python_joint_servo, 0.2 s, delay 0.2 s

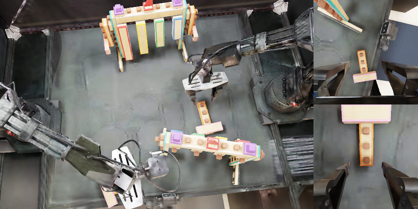R joints -15 5 36 18 56 58, 18 -170 52, -27 -2 -96, -9 100 0, 63. L joints -33 14 -1 4 69 -47, -241 97 166, -2 -19 -98, -98 -19 6, 63. Camera -273 25 910, 32 -2 -95, -11 -99 -1
right.servo_j([-0.255, 0.080, 0.625, 0.307, 0.971, 1.015])
right.gripper.move(0.063)
left.servo_j([-0.580, 0.239, -0.010, 0.077, 1.203, -0.828])
left.gripper.move(0.063)

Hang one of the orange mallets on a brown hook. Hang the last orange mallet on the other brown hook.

right.servo_j([-0.252, 0.088, 0.622, 0.300, 0.961, 1.019])
left.servo_j([-0.550, 0.415, 0.079, -0.020, 1.099, -0.880])
left.gripper.move(0.064)
